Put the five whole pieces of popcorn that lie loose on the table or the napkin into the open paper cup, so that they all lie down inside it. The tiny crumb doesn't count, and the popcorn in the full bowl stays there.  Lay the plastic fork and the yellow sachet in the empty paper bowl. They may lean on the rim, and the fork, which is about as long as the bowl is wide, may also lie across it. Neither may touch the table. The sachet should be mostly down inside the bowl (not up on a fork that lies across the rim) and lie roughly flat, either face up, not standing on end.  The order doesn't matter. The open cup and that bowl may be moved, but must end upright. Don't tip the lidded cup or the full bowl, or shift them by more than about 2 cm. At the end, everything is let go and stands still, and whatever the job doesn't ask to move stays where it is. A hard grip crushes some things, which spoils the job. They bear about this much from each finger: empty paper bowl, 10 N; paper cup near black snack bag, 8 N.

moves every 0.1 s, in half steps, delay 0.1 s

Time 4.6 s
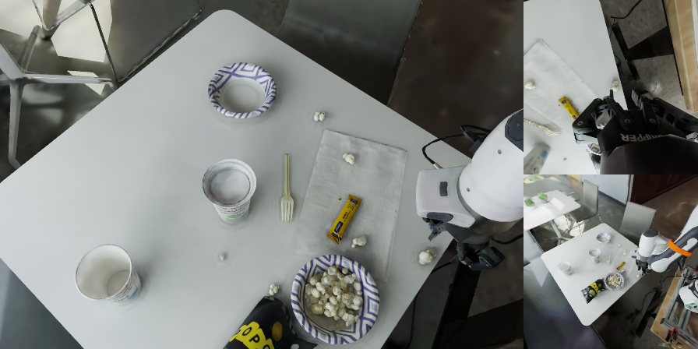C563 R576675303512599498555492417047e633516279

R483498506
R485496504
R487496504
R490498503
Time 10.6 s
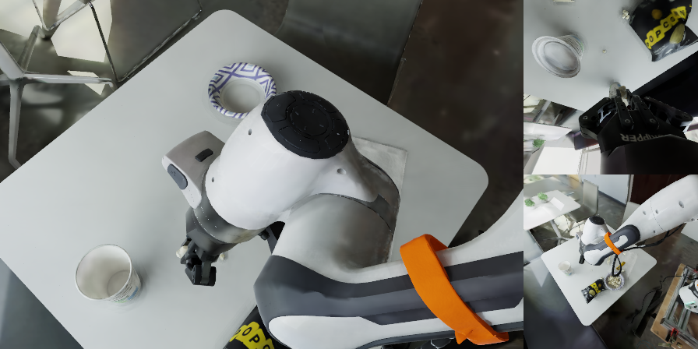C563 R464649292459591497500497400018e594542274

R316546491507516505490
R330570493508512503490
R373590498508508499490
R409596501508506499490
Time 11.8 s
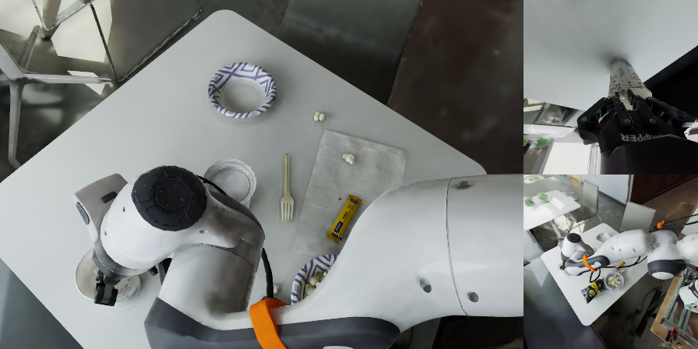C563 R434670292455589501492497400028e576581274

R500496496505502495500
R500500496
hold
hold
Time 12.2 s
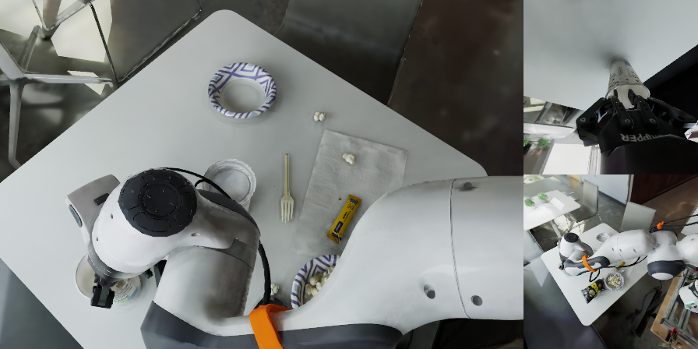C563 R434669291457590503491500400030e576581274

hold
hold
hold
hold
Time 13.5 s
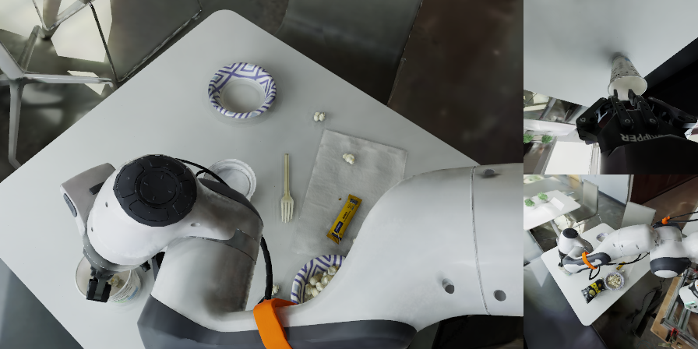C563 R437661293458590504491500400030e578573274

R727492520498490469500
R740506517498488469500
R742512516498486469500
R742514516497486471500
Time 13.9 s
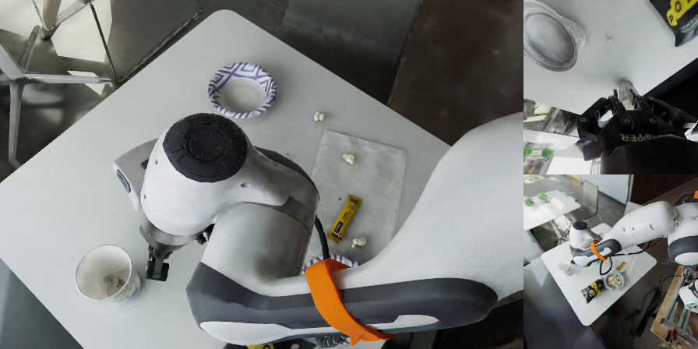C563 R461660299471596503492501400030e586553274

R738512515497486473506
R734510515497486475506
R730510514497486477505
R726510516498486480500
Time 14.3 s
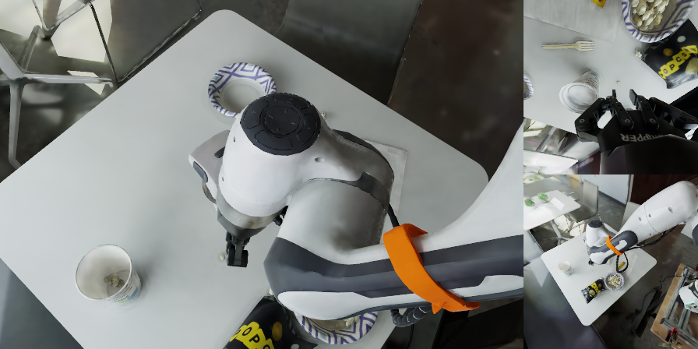C563 R494665305488599501496500400036e597538276

R724512515498488482500
R720514517498488484500
R708518516499488490500
R696522514499490494500
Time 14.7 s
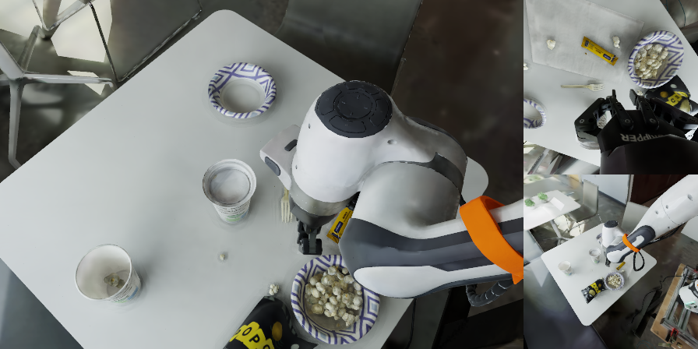C563 R519669310499600500498500400037e606530278

R658524507500490498500
R623524501500492502500
R577512493500492504500
R546500489499492506500
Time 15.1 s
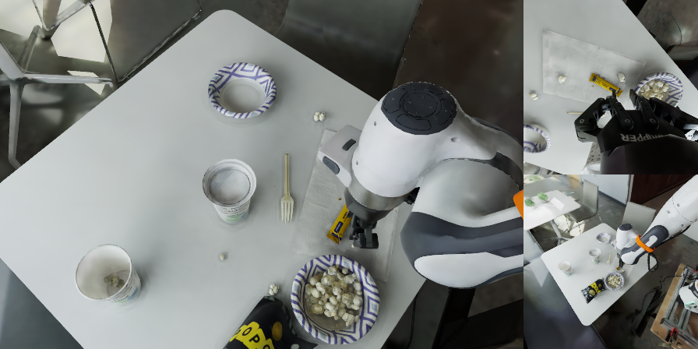C563 R541675313504600500499500400037e612526280

R524492489499492508500
R516488488499492508500
R514488488499494508500
R514488488499494508500
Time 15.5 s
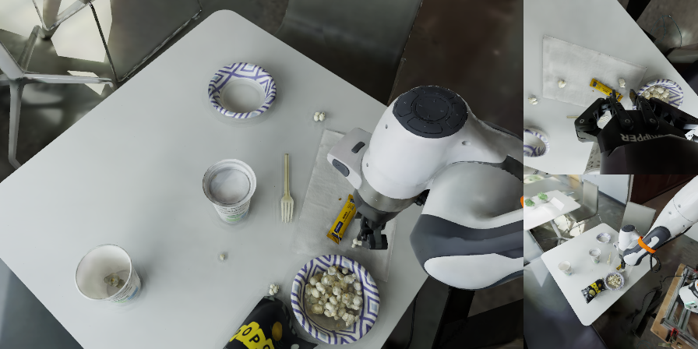C563 R542675313503600500501500400037e613525280

R516490488499496506500
R513492490
R509496493
R502500496
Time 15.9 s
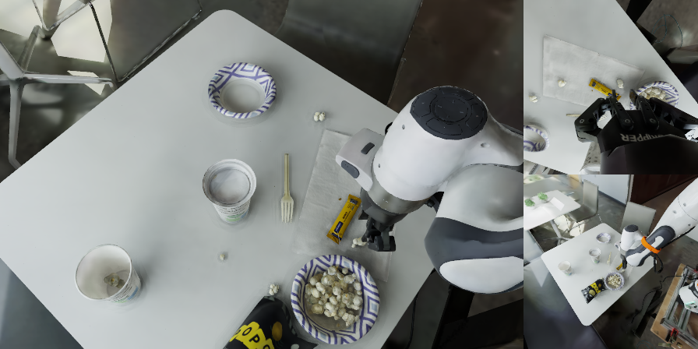C563 R544674312501600500503500400037e616524280

hold
R496504501
R496504501
R496504501
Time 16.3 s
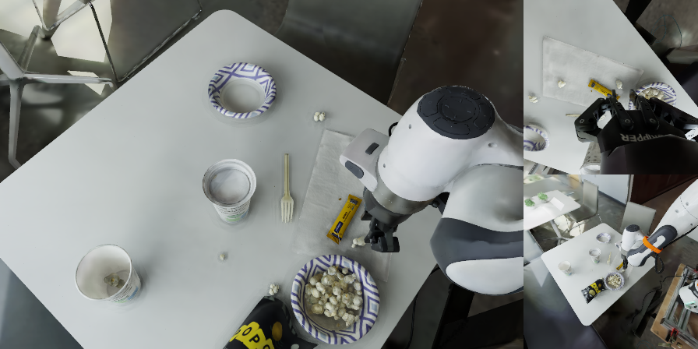C563 R545673311500600500503500400037e617523280

R496504501
R496504501
R496504501
R496504501
R496504501
R496504501
R496504501
R496504501
R498504502
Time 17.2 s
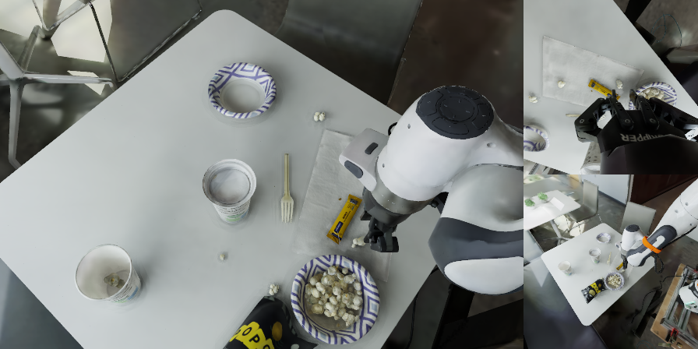C563 R544674312500600500503500400037e616523280

hold
hold
hold
hold
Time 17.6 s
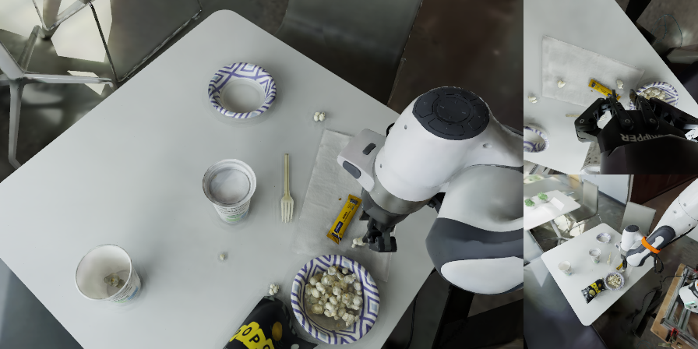C563 R544674312501600500503500400037e615524280

hold
R502512498500490500500
R504528499500480500500
R504552499500478500500
R506572503500482500500
R505578505500488500500
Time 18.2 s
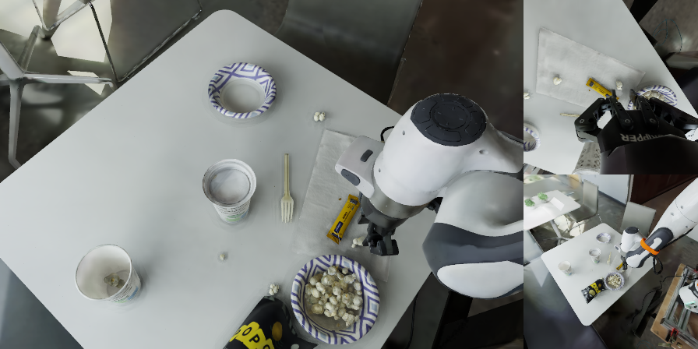C563 R545679311501600500512499401037e612526281

R503576506502494500500
R497558508
R493542505
R491524505
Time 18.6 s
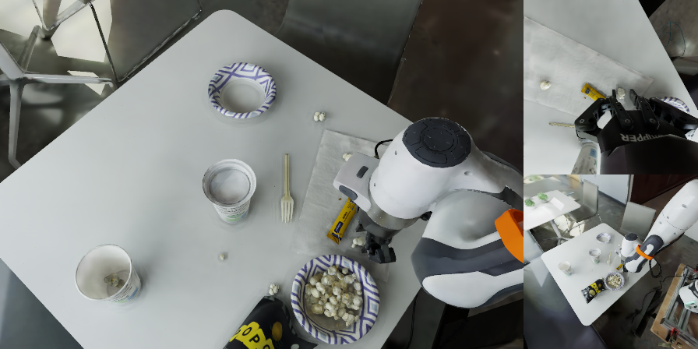C563 R546688311501600500514500401037e606530282

R493512505
R495504505
R498500504
R498500504500500502462
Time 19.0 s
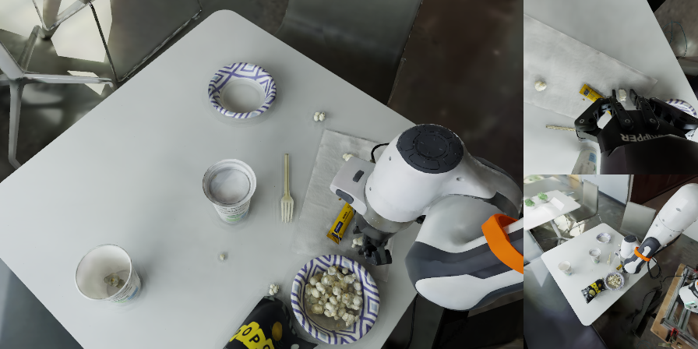C563 R545690311501600500515500401037e604532283

R498500502500500502462
R498500502500500502466
R500500502500500500476
R500500500500500500485
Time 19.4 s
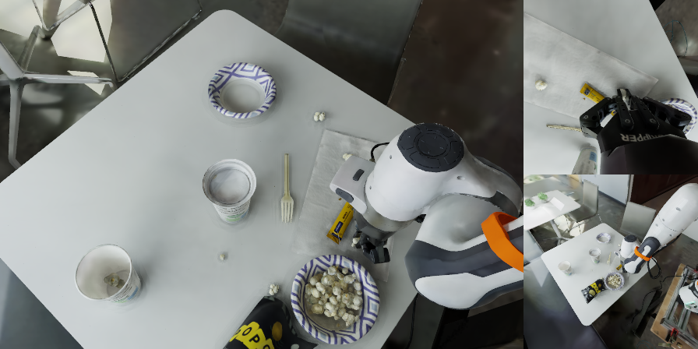C563 R545690312501600500515500401012e604532283

R500500500500500500491
R500500500500500500491
R500500500500500500491
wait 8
R500472500
R500444500
R467412492497502506491
R438388482497506510491
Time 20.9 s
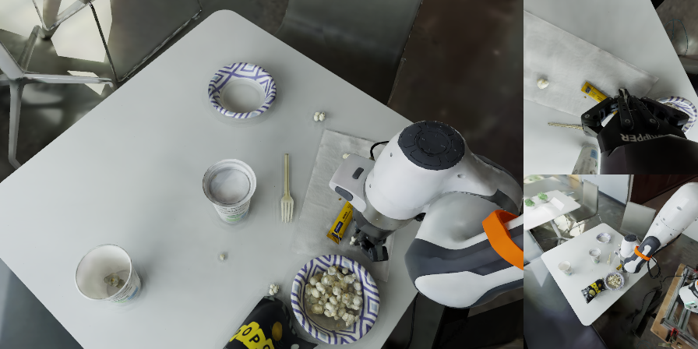C563 R542687312498600501514501401008e606531283

R401384470497508512491
R374392460496512514491
R358408456496514516491
R350424455496516516491
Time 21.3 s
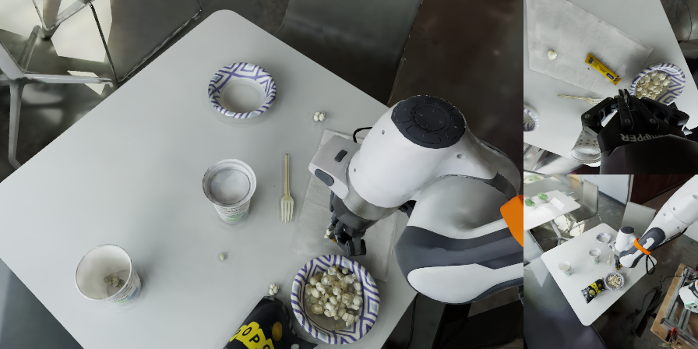C563 R527673309489599500512501401008e610528281

R346436455494516517491
R340446458494516517491
R336454458494516517491
R332458459496516516491
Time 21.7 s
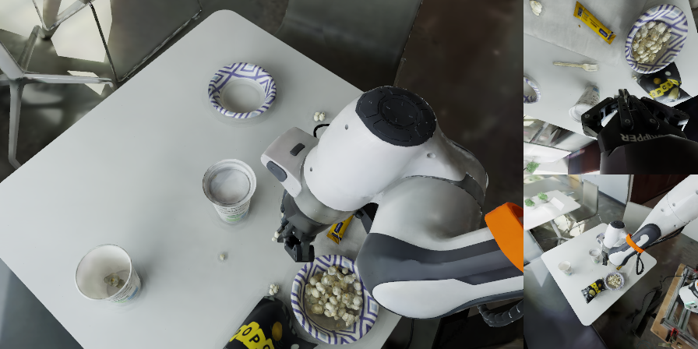C563 R504661304476597500506501400008e607529279

R328462459496516516491
R324464458496516514491
R320472460498514514491
R317476463499514512491
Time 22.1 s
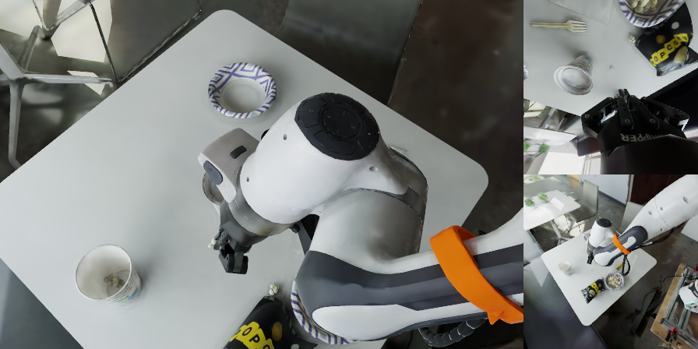C563 R479654298465594500499500400008e600536277

R315492467501512510491
R312504471503512508491
R325540478505510505491
R339572482506508503491
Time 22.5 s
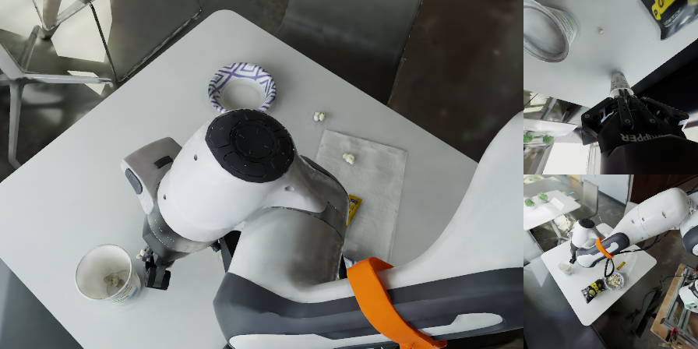C563 R454650292457590500494497400008e589549275

R380594491506504501491
R414602497508504499491
R443590501506502497491
R460570501506502497491
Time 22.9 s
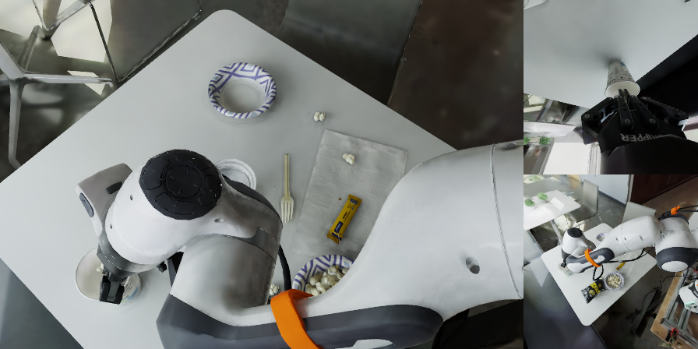C563 R438665290456590501492497400008e578570275

R472538501506502497491
R482514500506502497491
R488498497505500495514
R494492497505500495513
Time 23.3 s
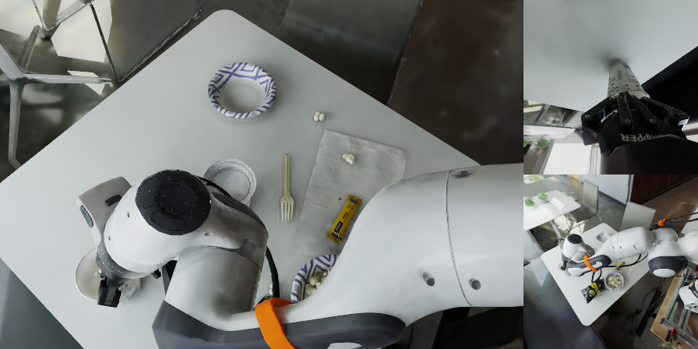C563 R435671291455589501492497400008e576579276

R499492496505500495512
R500498496505502495500
R500500496505502495500
R500502496
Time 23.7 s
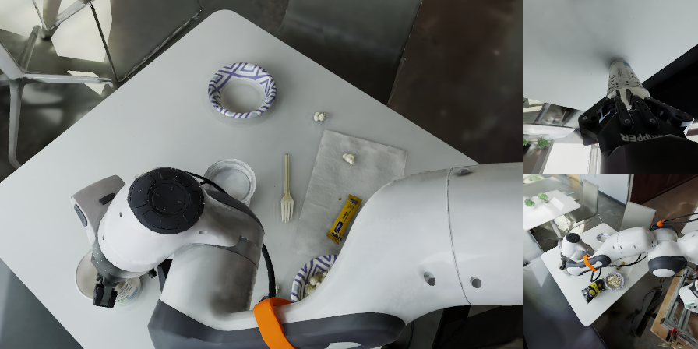C563 R434669291456590502492498400020e576580276

R500502496
hold
hold
hold
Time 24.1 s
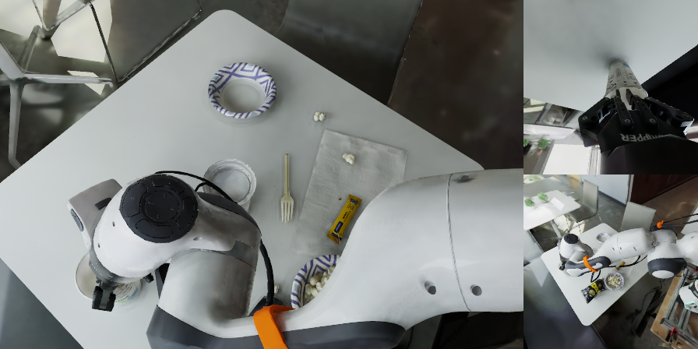C563 R434670290457590503491499400020e576581275

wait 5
R506472499
R512446499
R540416505500490496500
R571396511499480490500
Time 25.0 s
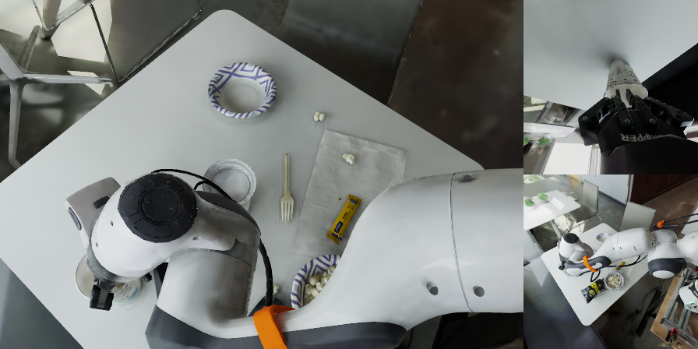C563 R434666291456590504491500400020e577577276

R626410524500464482505
R669430531499452476505
R701458533499442472506
R718476529500436470500
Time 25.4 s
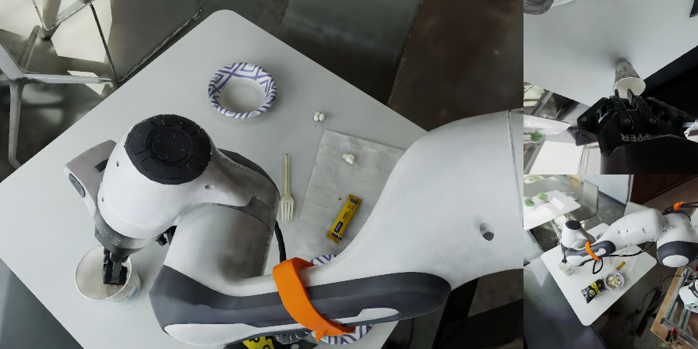C563 R446655299462593499508502400026e583561280

R725488524502434470505
R723494521503432472500
R719496521507432475505
R715498522509432477500
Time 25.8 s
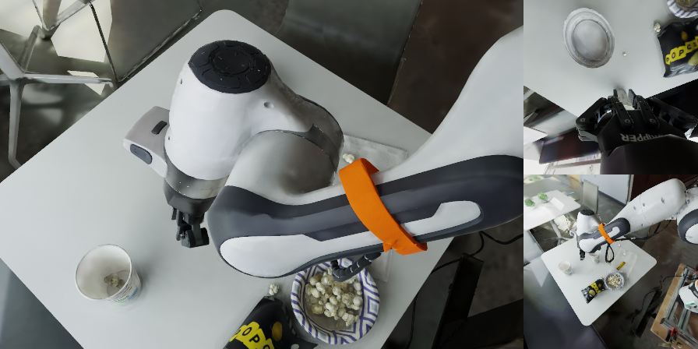C563 R470655306476597492533500406032e592546287

R711500524511434479505
R709502524512438481500
R706508525512442483505
R704512525512444485500
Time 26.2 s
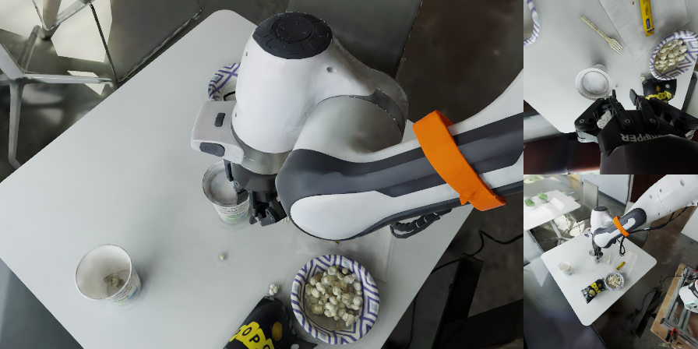C563 R499657315491599493562500421038e604534290

R698524526512448487505
R692534528511452491500
R666552525510460497505
R647570520508466499500
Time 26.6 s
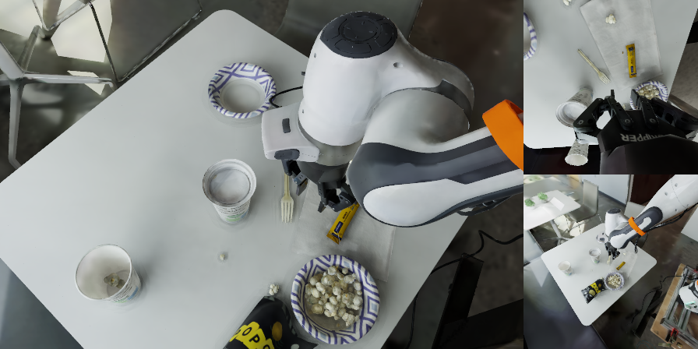C563 R525663322501600497577497436044e612528291

R603570511508476503500
R568566502506482503500
R535540494503486504500
R513522492503488506500
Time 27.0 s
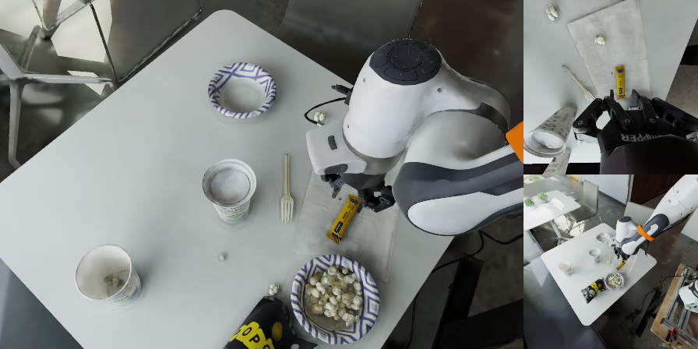C563 R538674324503600499581497442046e614527292

R505508495503490506500
R503500494501492506500
R503500494501492506500
R503500494501492506500
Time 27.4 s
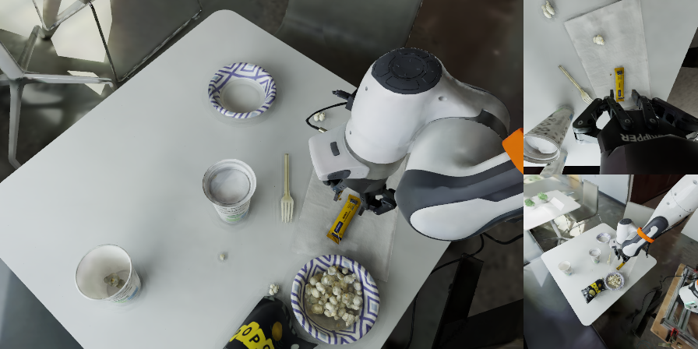C563 R538675324503600500582498443046e613528293

R505500493501494506500
R507498493
R505496493
R503492494
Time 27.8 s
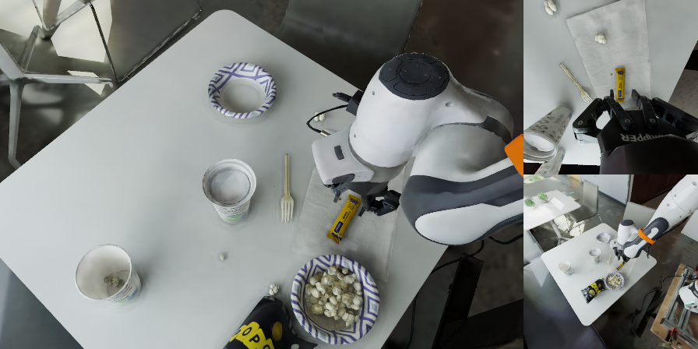C563 R538676324501600501584500446046e613528293

R500490496
R500492500
R502494500
hold
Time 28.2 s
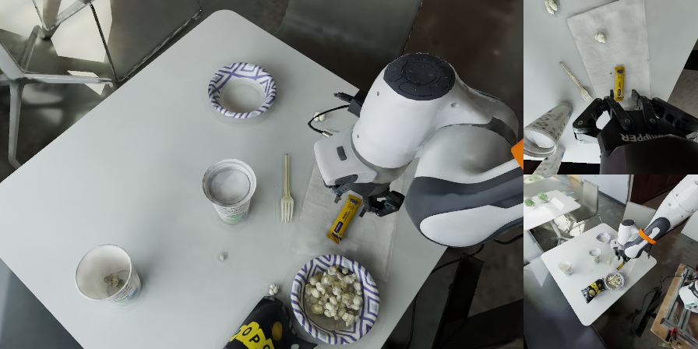C563 R538674324500600501584501446046e614527292

hold
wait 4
R498522500
R498542500
R498562500
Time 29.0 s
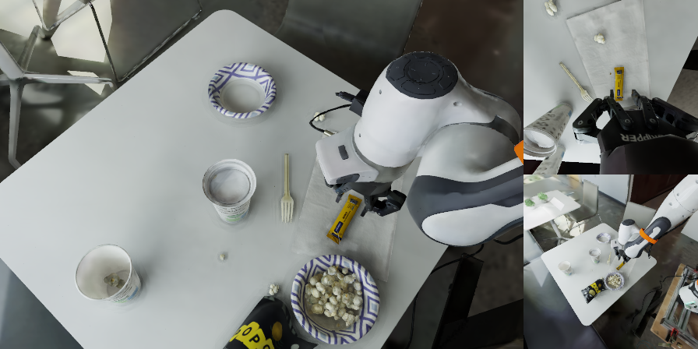C563 R539675323500600501584501446046e614527292

R494580501
R492584503
R489582505
R485566506
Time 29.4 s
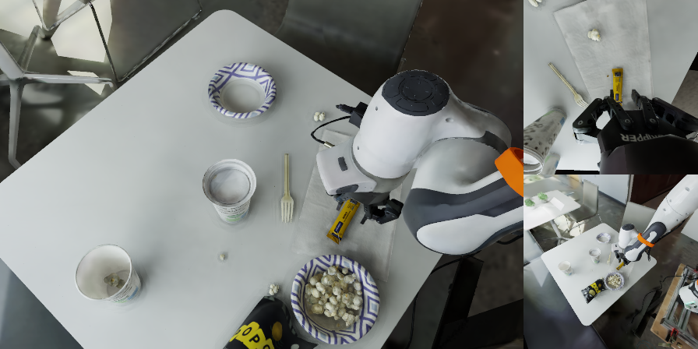C563 R540684322501600500584499446046e610531295

R483552510
R480536512
R480528512
R480520512
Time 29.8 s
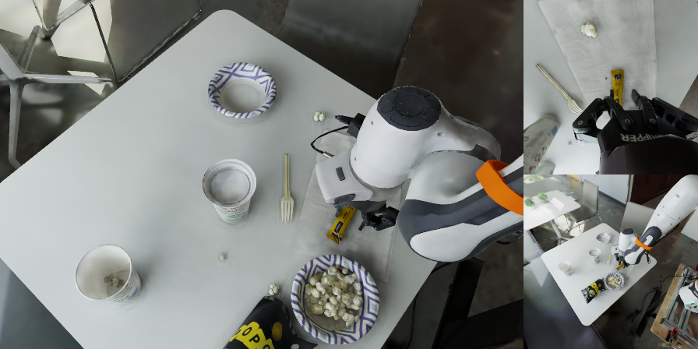C563 R540689322501600500584499446046e607534296

R482518512
R483516510502500500460
R485516510502500500460
R485516510502500500460
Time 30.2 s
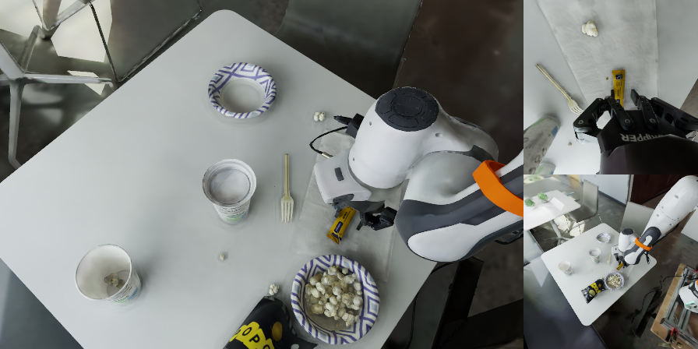C563 R540689322500600500584499446038e606534297

R487516508502500500467
R489516509502500500476
R491514507502500500484
R495514505502500500493
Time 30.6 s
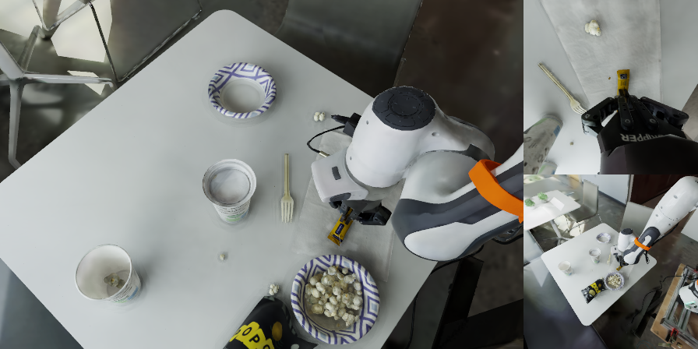C563 R538689323500600500584500446000e606535297

R498514504
R500514504
R500514504
R500514504
R500514504
R500514504
R500514504
R500514504
R500514504
R500514504
R500514504
R500514504
R500514504
R500514504
R500514504
R500500504
R500488504
R500472504502500498523
R500458504502500498523
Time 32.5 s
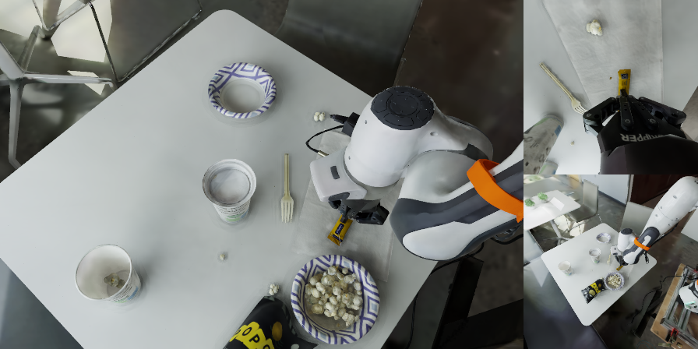C563 R538689323500600500584500446003e606535297

R504448502500500498540
R510440499500500496536
R514444498500500496527
R517454496500500496518
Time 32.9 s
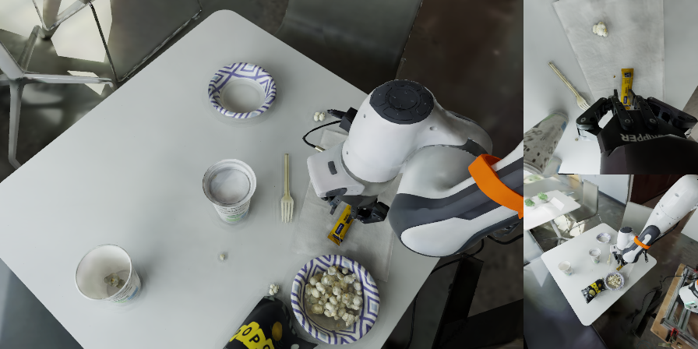C563 R536686324499600501584502446034e606534296

R519464494500500496509
R521472493
R523476493
R523476493
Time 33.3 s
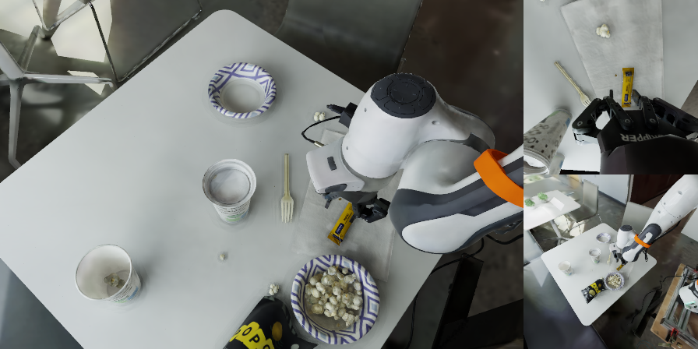C563 R535684324498600501584502446048e608533296

R521476493
R517480494
R510488497
R504496499
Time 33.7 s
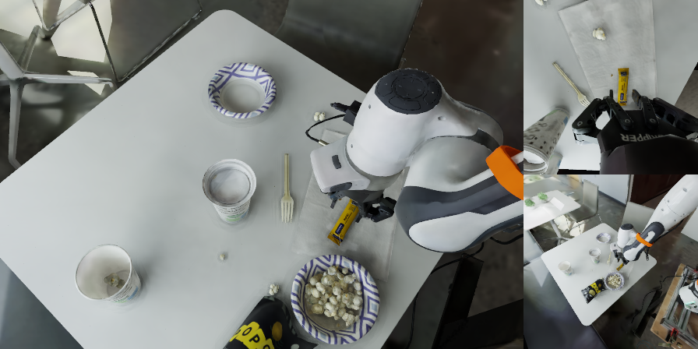C563 R538681324500600501584500446048e610531295

hold
R498506502
R496506501
R496506501
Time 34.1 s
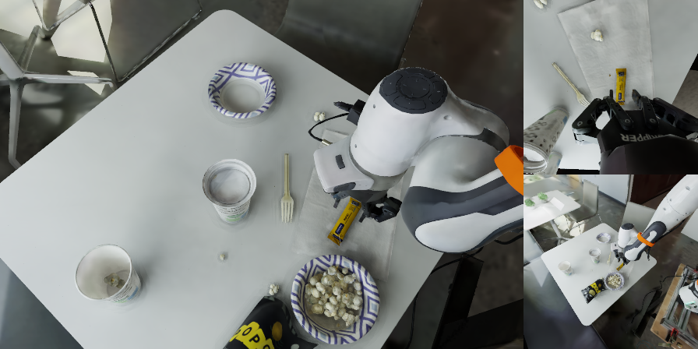C563 R539680323500600501584500446048e611530294

R496506501
R496506501
R496506501
R496506501
R496506501
R494504501
R494502503
R492502503
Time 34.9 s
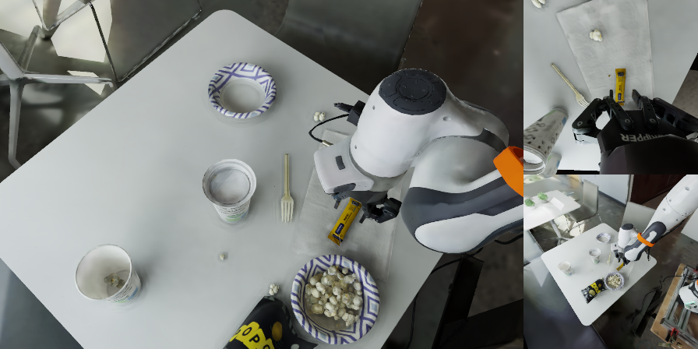C563 R539681323501600501584500446048e611530294

R494500503
R496500503
R498500502
hold
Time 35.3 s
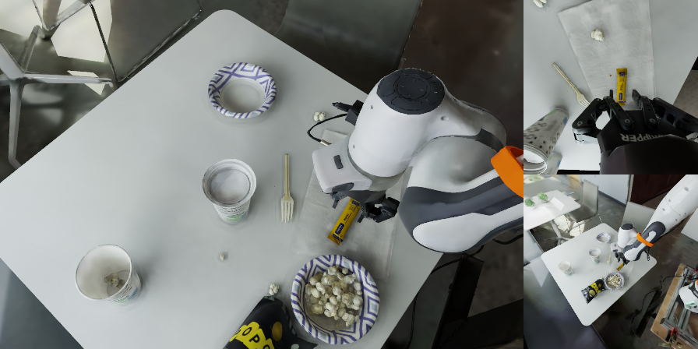C563 R538681324500600501584500446048e610530294

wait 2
R502520498500500500494
R504538499500500500494
R502554498500500500495
R500562498
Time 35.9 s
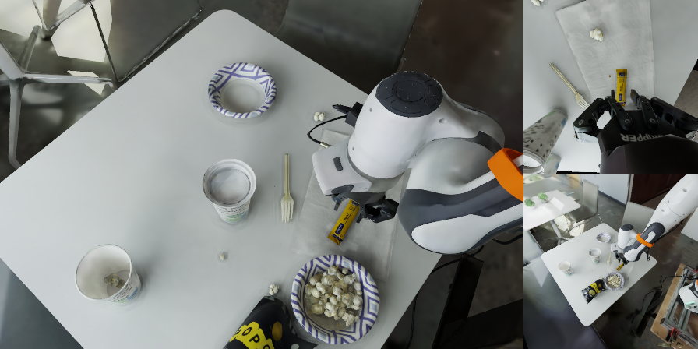C563 R539684323501600501584500446042e609532295

R498552500
R494538501
R494522503
R494512503
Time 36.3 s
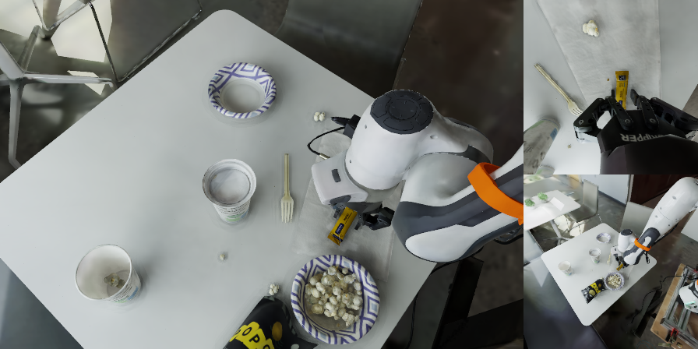C563 R539691323502600500584499446041e605535297

R494506503
R494508503
R496508501
R496508501
R496508501
R496508501
R496506501
